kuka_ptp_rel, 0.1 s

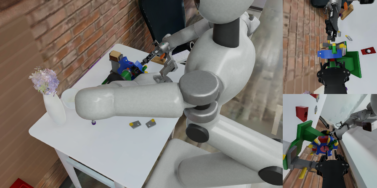R joints 32 57 -67 -71 -87 -21 -74, 379 -158 165, 15 99 9, -51 0 86, 28. L joints -83 23 126 -126 -51 49 56, 373 -53 172, 76 -49 -42, -49 -1 -87, 20. Camera -76 710 983, 32 -60 -73, -88 -47 0

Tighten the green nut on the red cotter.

R: PTP_REL {A1 0.04, A2 -0.17, A3 0.01, A4 -0.16, A5 -0.01, A6 0.12, A7 0.20}
R: GRIP(27.8)
L: GRIP(15.0)
